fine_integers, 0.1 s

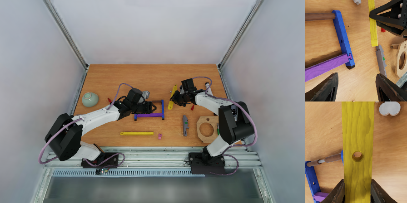R 359 -131 82, 36 46 -81, -25 -79 -56, 26. L 271 7 135, 31 -67 -67, -27 -74 62, 46. Camera -107 4 858, 51 0 -86, 0 -100 0
35912,-13084,8156,-25214,4720,-3782,2571,27091,686,13514,23568,-1810,5141,4595

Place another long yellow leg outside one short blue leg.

36418,-9218,10180,-23437,3951,-4038,0,28723,-592,14212,23797,-43,5311,4592
